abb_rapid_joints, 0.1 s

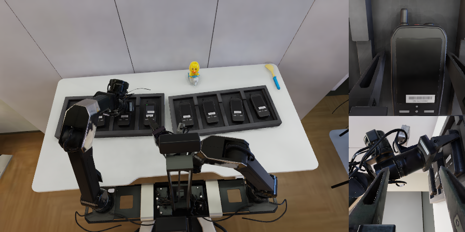R joints 73 124 -48 -75 -43 91, 254 100 136, 87 49 0, 0 0 -100, 59. L joints -16 113 -72 24 6 -14, 391 238 33, 42 -1 -91, -2 -100 0, 70. Camera -161 11 890, 50 -1 -86, -5 -100 -2
T_ROB_R: MoveAbsJ [72.6,124.1,-48.3,-75.5,-43.4,90.7], vmax, fine, tool0;
T_ROB_R: g_MoveTo 59.1;
T_ROB_L: MoveAbsJ [-15.9,113.0,-72.1,23.9,6.0,-13.6], vmax, fine, tool0;
T_ROB_L: g_MoveTo 70.5;

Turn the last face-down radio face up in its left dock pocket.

T_ROB_R: MoveAbsJ [73.0,125.2,-51.2,-73.9,-43.3,90.6], vmax, fine, tool0;
T_ROB_R: g_MoveTo 59.9;
T_ROB_L: MoveAbsJ [-15.8,112.0,-78.7,32.1,6.0,-13.5], vmax, fine, tool0;
T_ROB_L: g_MoveTo 71.0;
